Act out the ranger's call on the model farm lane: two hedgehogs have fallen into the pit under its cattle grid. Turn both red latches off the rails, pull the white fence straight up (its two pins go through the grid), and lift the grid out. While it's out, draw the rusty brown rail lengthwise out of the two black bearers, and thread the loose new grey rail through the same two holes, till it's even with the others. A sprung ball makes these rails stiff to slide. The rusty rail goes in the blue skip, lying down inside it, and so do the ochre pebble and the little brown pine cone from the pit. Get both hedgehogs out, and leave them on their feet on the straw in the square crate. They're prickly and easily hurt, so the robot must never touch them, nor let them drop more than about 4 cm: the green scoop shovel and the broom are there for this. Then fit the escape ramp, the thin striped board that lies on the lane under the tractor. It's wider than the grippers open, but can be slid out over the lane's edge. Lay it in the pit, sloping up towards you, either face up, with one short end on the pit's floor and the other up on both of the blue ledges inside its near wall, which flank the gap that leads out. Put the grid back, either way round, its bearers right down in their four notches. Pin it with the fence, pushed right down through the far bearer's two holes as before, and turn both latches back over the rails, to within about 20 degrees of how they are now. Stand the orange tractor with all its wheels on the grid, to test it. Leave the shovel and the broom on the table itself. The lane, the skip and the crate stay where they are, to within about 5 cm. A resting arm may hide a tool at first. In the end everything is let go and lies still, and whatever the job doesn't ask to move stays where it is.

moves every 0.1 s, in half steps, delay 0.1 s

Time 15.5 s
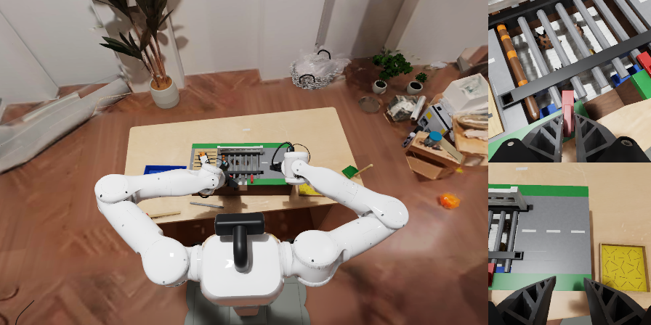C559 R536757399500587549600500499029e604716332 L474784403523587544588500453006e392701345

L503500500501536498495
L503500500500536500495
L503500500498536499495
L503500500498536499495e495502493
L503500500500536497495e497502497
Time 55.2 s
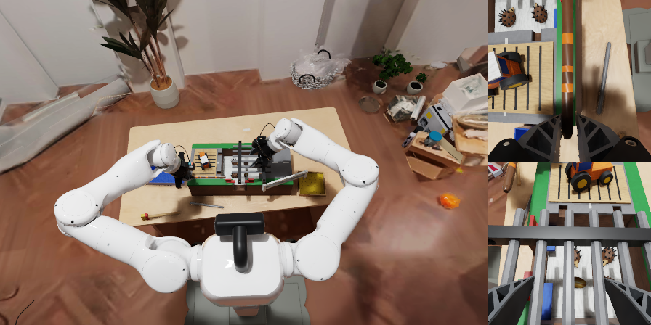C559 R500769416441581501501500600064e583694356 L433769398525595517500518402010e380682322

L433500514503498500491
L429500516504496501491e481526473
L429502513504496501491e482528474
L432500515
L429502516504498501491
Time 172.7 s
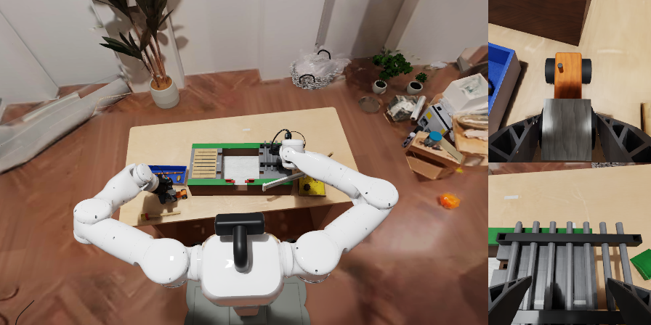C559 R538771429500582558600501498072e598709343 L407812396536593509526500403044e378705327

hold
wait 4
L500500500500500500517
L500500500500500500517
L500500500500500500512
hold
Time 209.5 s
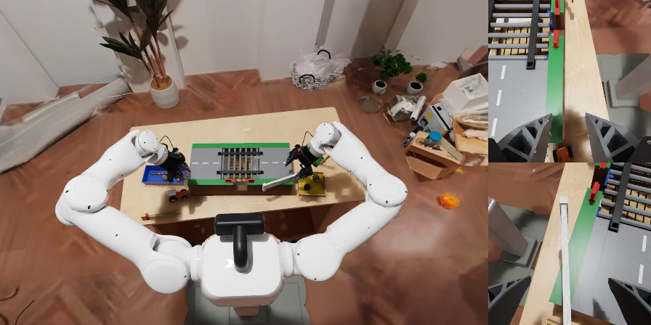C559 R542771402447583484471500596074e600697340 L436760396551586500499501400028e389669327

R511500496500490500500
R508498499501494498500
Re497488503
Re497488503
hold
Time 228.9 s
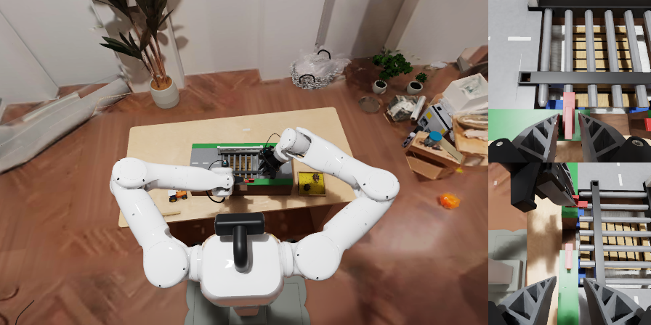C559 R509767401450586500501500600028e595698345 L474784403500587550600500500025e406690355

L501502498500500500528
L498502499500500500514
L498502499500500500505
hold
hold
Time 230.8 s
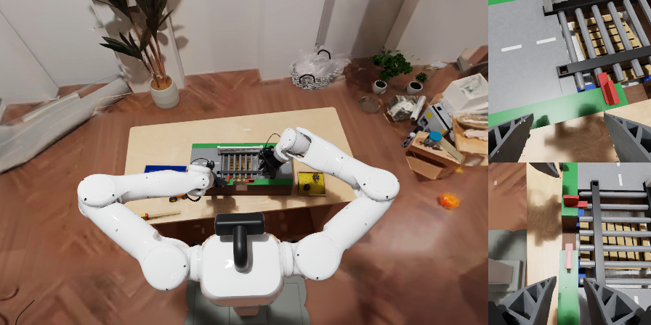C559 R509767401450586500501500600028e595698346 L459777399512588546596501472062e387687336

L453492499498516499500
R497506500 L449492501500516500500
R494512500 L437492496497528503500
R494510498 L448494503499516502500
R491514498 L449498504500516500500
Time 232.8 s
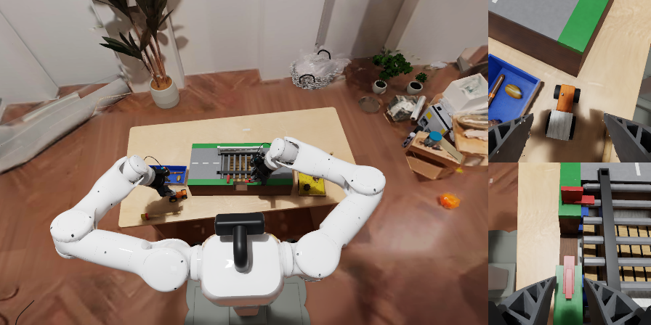C559 R501782401450587500501500600028e590704351 L410788395536592517541501409062e374695314

R497506500 L477510499497508503500
R497506500 L477510502499512502500
R497506500 L476510500499510502500
R497504500 L480510499499506502500
R497504500 L484508500499506502500
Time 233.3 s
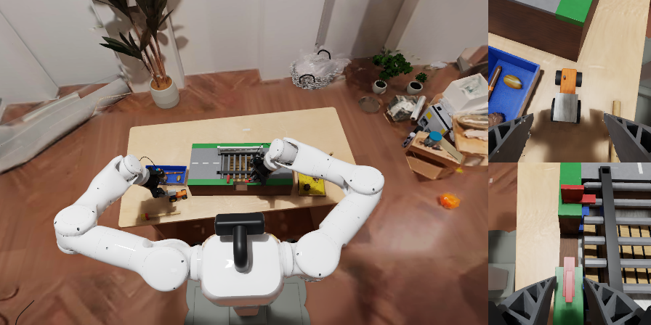C559 R500783401450587500501500600028e589704352 L404790395537592513532500405062e375694317

R497504500e500512500 L487506500
R497504500e500512500 L487504502499506502500
R497502500 L486504501499508502500
R500504503 L486506501500506503500e500508503
R500502503 L492504501e498508499
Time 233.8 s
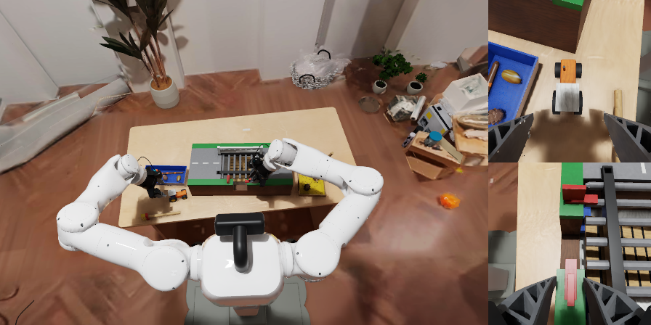C559 R500784400450587500500500600028e589706352 L401792394536593510527500404062e376694319

hold
hold
hold
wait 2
R499500502500502500472
R500500500500502500472
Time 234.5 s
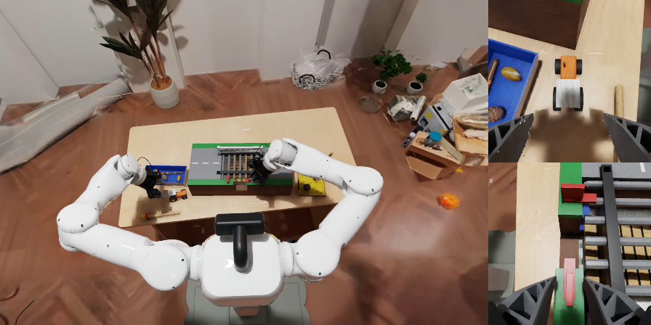C559 R500784401450587500501500600021e589706352 L400792395536593510526500403062e376695318

R500500497500500500486
R500500500500500500495
R500500500500500500495
R498500499500500500495
hold
R500500500500502500495
R500500500500514500495
R499500502500522500495
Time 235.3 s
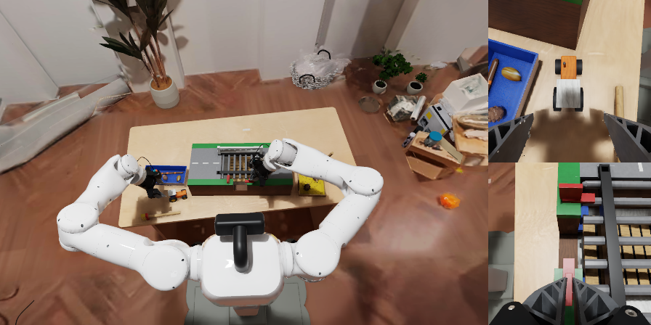C559 R500784401450587502504500600006e590707352 L400792395536593510526500403062e376695318

R499500502500530500495
R499502502500536500495
R499500502503536500494
R499500502503536500494
R499500502502538501495
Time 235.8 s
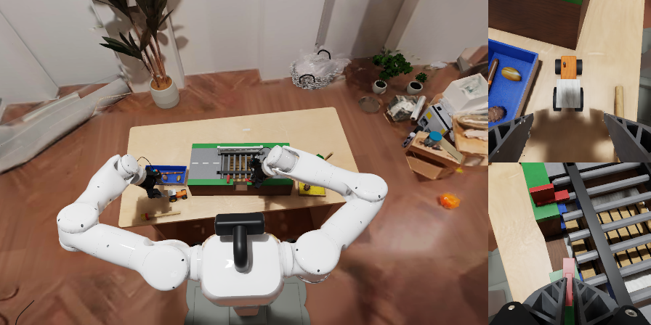C559 R500784401454587517534500594006e593711348 L400792395536593510526500403062e376695318

R499500502500538500495
R499500502500536500495e500508500
R499500502502536501495e497498503
R499500502503536500495
R499500502501536498495
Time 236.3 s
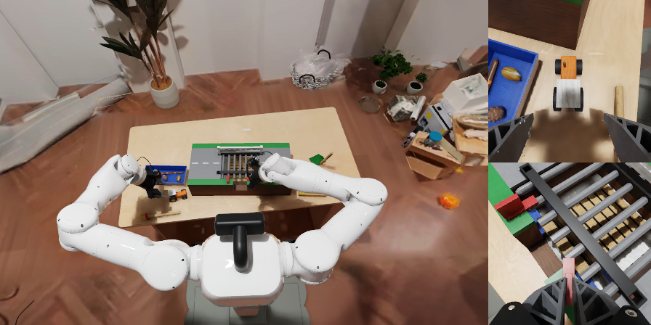C559 R500784402462587532565500576006e593715347 L400792395536593510526500403062e376695318

R499500502500536500495
R500500503500536500495
R500500503500538500495
R500500503502538501495
R500500503502536501495
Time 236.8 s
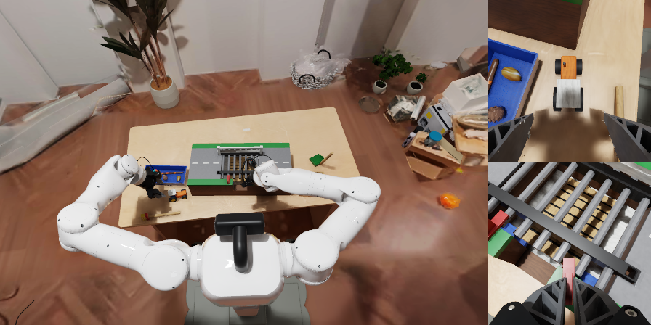C559 R500784402476587543587500549006e589718350 L400792395536593510526500403062e376695318

R500500503500536500495
R500500503501538498495
R500500503501538498495
R502500501500536500495
R502500501500534500495
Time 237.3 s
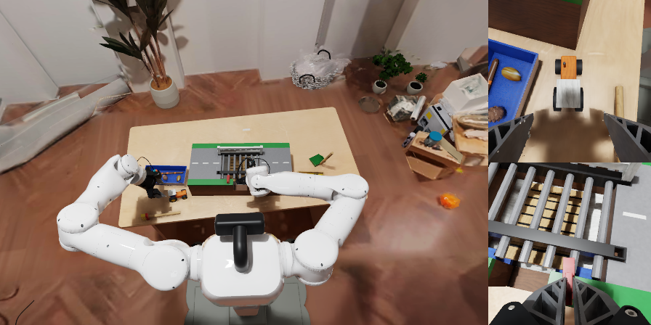C559 R501784402493587549599500515006e582721355 L400792395536593510526500403062e376695318

R500500503500524500495e476480522
R500500503500516500495e483468520
R500500503501506498495
hold
hold
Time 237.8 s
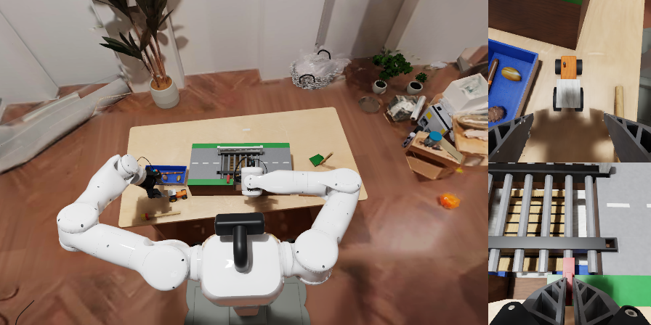C559 R501784402501587550600500499006e578719358 L400792395536593510526500403062e376695318

hold
R500500503500500500523
R500500503500500500523
R502500501500500500516
hold
hold
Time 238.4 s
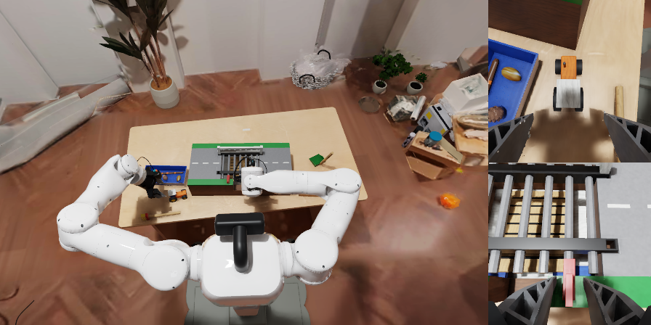C559 R501784402501587550600500499028e578719359 L400792395536593510526500403062e376695319

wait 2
L503506500
L504512501
R500498497e496472507 L504520501
R500494497e497462510 L506524502
R504480493 L510530501
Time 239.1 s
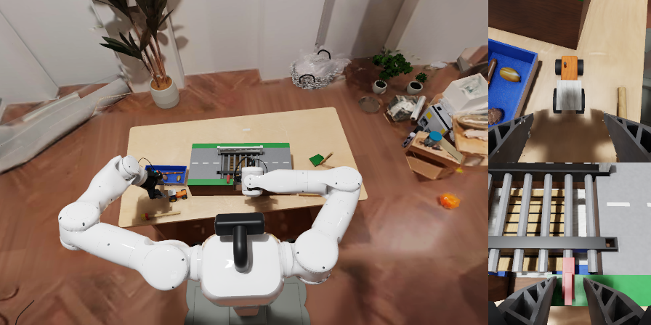C559 R501784402501587550600500498028e578716359 L401795395536593510526500404062e376696320

R509472484 L512534502
R525460480 L513540500
R540452481e538446480 L514542502
R550454485e547442469 L513538500
R560460491 L511534499
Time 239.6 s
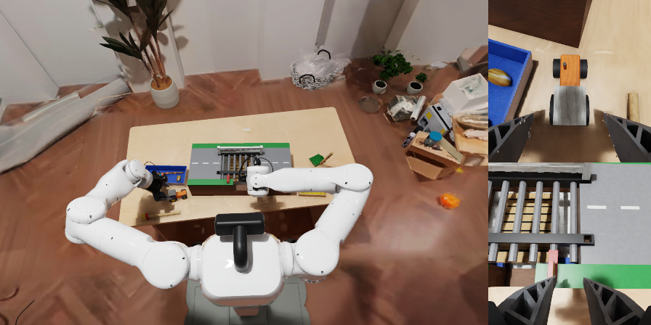C559 R507775398500587550600500499028e584708356 L404804396536593510526500404062e378697325

R554470489 L510528501
R552470489 L508522499
R553466490e546470450 L507518501
R552468492e542470451 L507516501
R534480495 L504510501
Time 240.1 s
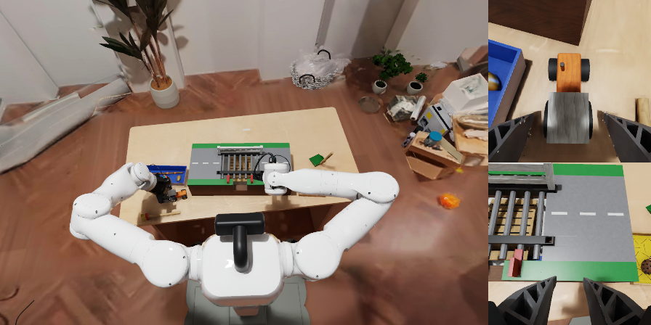C559 R522767395500587550600500499028e596701344 L406809396536593510526500404062e379699328

R525486495 L504508501
R526486494 L503508503
R525486495 L504506501
R520486496 L503506500
R515488497e510484482 L503504500
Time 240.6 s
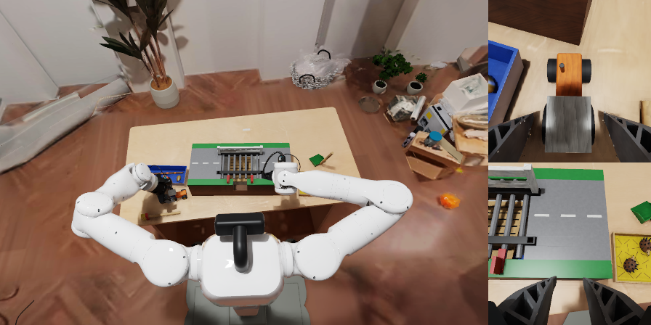C559 R529764394501587550600500499028e602699336 L406811396536593510526500404062e380700330

R510490498e506482487 L503504500
R513494498 L502504501
R511494496 L502504501
R511494496 L503504500
R511494496 L504504501
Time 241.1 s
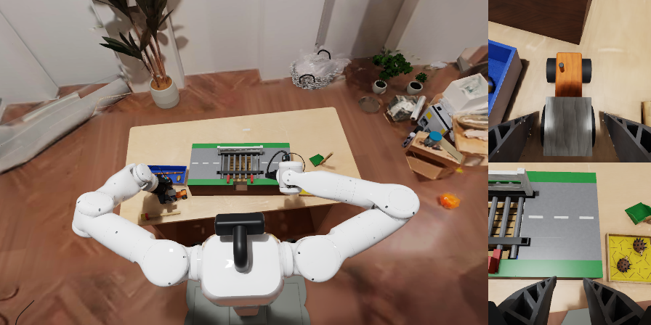C559 R532761393501587550600500499028e604697332 L407812396536593510526500404062e380700330

R507496498 L503504500
hold
hold
hold
L502500501500502500469
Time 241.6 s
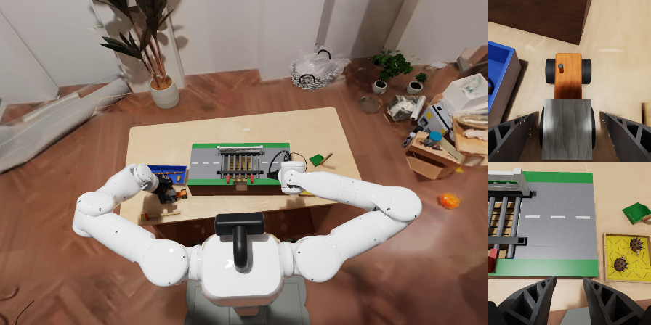C559 R534761393501587550600500499028e605697331 L407812396536593510526500404062e380701330

L502500501500502500469
L500500500500500500482
L500500500500500500488
L500500500500500500488
L500500500500500500488
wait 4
L500492500
L500484500
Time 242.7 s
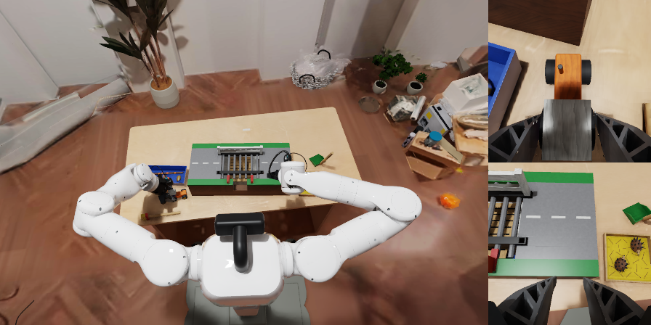C559 R533761393501587550600500499028e605697331 L407812397536593509526500403044e380700330

L499462504
L499444507500502500490
L499420517
L499406523501504498490
L498394533504506498490
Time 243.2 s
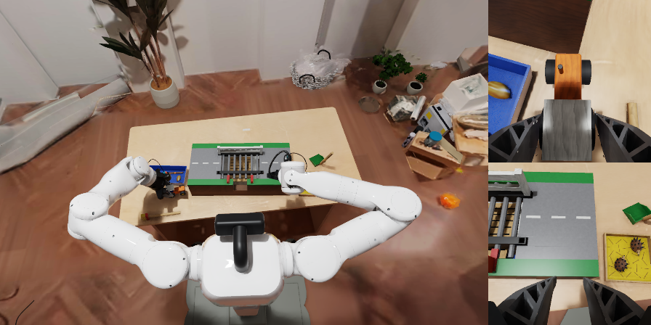C559 R533761393501587550600500499028e605697331 L407799398537593507524498403044e379696327

L497388537503506500490
L504394538503506500490e501484498
L516404540504506501490e506486505
L540432534504506498490
L555454528503506500490
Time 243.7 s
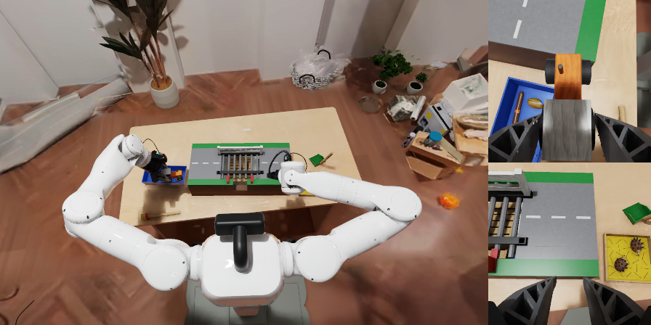C559 R533761393501587550600500499028e605697331 L409775405537593506518499402044e380691327

L545472518
L551486514500504500490
L562496514500504500490
L576498512500508500490
L547498506
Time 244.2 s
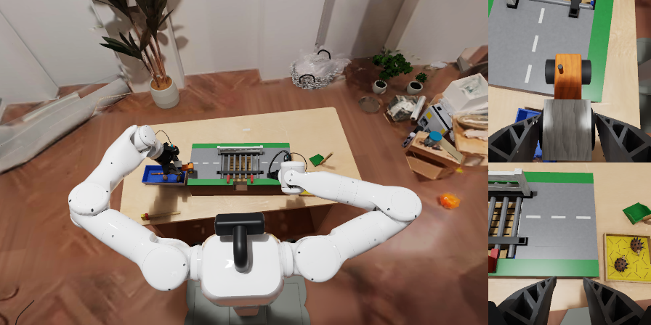C559 R533761393501587550600500499028e605697331 L423770410537593506515500401044e384688332

L546498508
L559500511500502500490
L576500512500506500490e522508532
L547500506e513510522
L549500507498504499490
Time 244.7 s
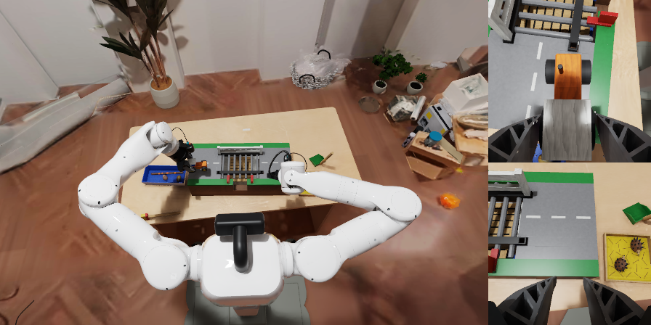C559 R533761393501587550600500499028e605697331 L437770413537593505512500401044e389687339

L561500512500504500490
L575498514500506500490
L546500508
L546500511500504500490
L559500514
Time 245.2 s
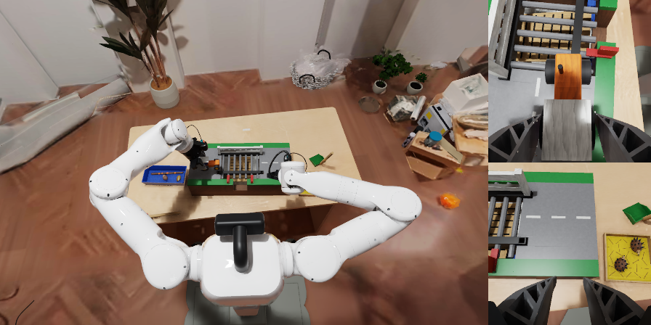C559 R533761393501587550600500499028e605697331 L451770415538593503509500400044e395687345

L575498514500506500490
L545500509e522512521
L545500509500504500490e522514521
L561500512
L576498515501506498490
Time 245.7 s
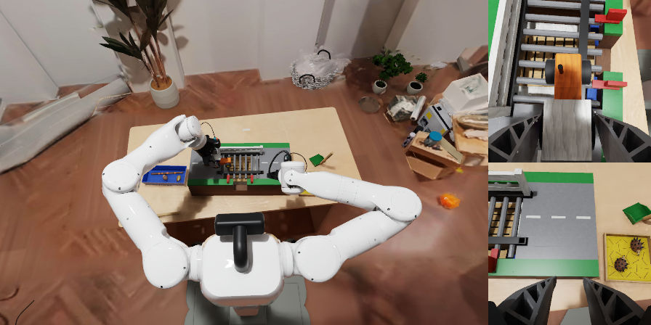C559 R533761393501587550600500499028e605697331 L465770419537593502506500400044e402689352

L546498511
L543504511
L558508518500502500490
L562508514
L546520511498504499490
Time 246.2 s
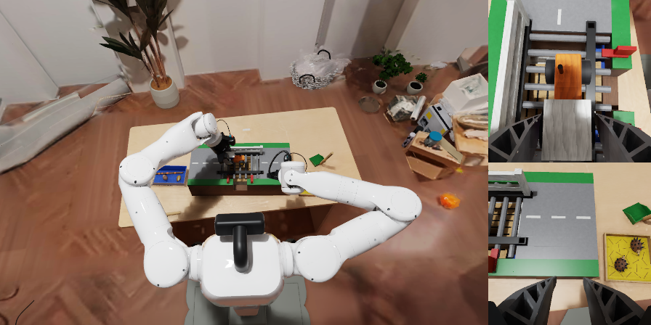C559 R533761393501587550600500499028e605697331 L480771422538593501502500400044e412691358

L535530511
L526526506
L514524502
L506524502
L503524500
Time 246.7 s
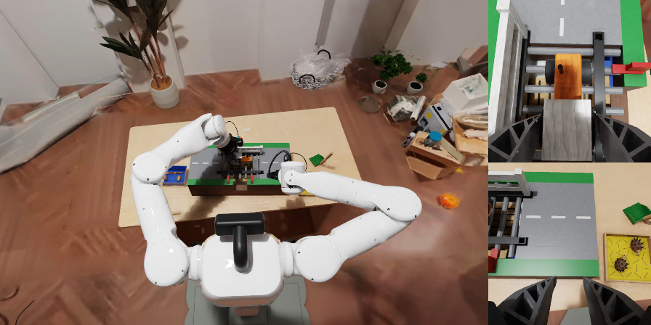C559 R533761393501587550600500499028e605697331 L486777424538592500501500400044e418695362

L502520501
L500514500
L498514499
L500514500
L498516499
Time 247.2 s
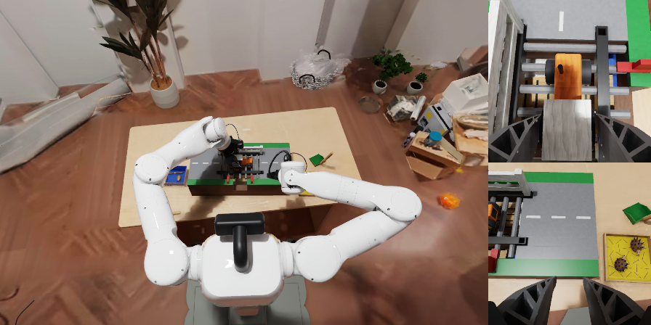C559 R533761393501587550600500499028e605697331 L487781424539592500501500400044e419697362

L500512500e499516502
L500508500e499514502
L500504500
L500504500
L500504500
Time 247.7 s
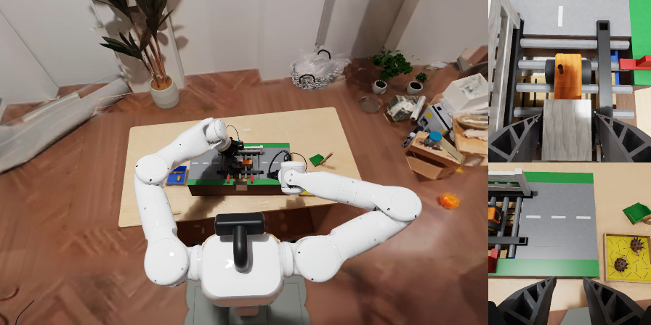C559 R533761393501587550600500499028e605697331 L487783424538592500501500400044e419699362

L498504499
L498504499
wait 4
L500504500500500500514
L500504500500500500513
L498502499499500502509
hold
hold
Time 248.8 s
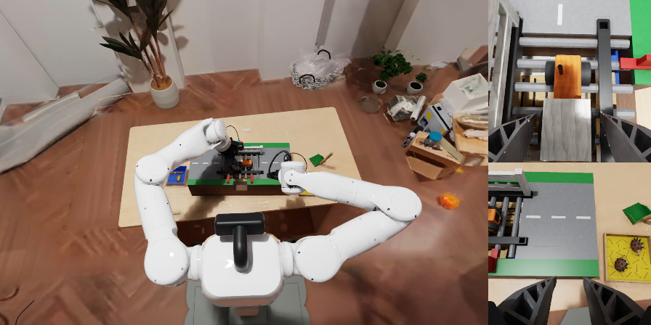C559 R533761393501587550600500499028e605697331 L487783424538592500501500400055e419699362

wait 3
L500496500
L497494500
L492480501
L487470500
L480452502
L479440500
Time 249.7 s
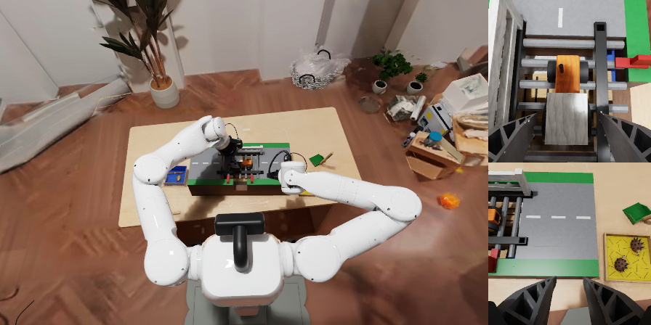C559 R533761393501587550600500499028e605697331 L485779424538593499501499400055e418696362

L479426503
L482420503
L486420504
L489426504
L495446503
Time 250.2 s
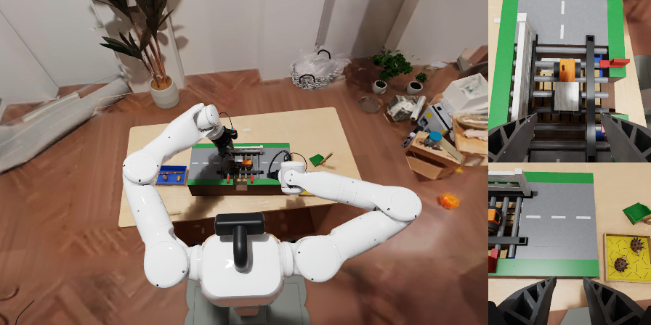C559 R533761393501587550600500499028e605697331 L480761424537593499501499400055e414688359

L496464505e491494495
L497484500e491504498
L500494500
hold
hold
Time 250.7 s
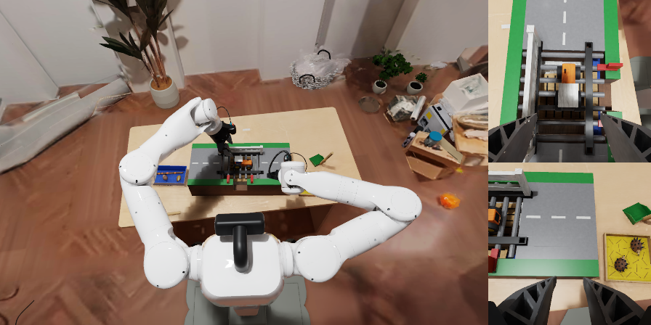C559 R533761393501587550600500499028e605697331 L479755424538593500501500400055e414686358

hold
hold
hold
hold
hold
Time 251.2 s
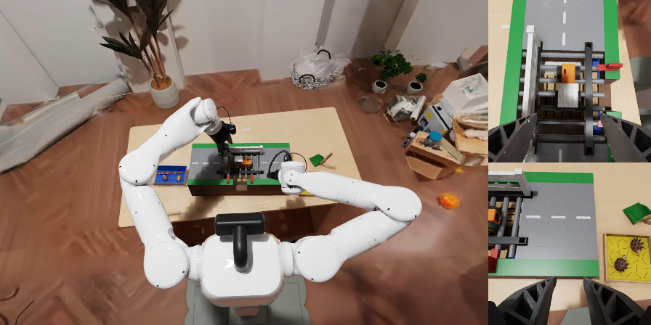C559 R533761393501587550600500499028e605697331 L479755424538593500501500400055e413686358

hold
hold
hold
hold
hold
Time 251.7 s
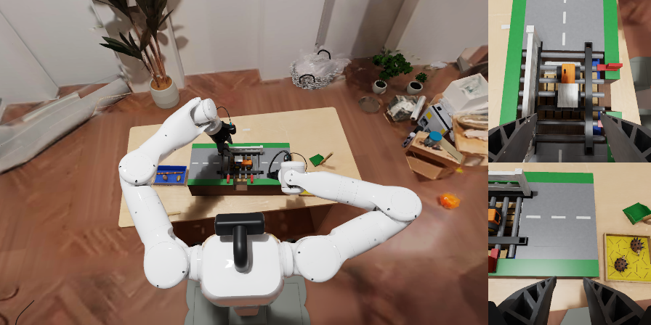C559 R533761393501587550600500499028e605697331 L479755424538593500501499400055e413686358

done
